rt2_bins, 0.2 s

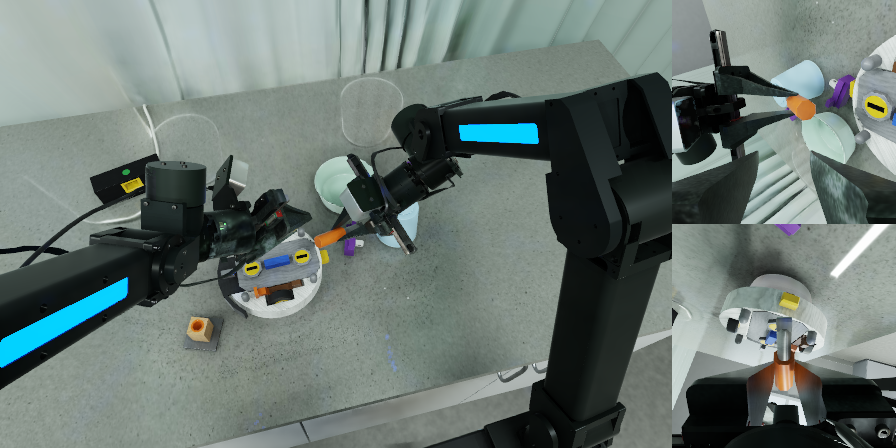R 346 -87 144, -8 79 -60, -94 -26 -22, 17. L 345 -20 194, 24 -82 -52, 14 56 -82, 39. Camera 28 15 713, 50 -15 -85, -26 -96 1

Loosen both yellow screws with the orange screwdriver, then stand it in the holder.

0 134 133 136 148 128 120 255 128 128 128 128 128 128 137
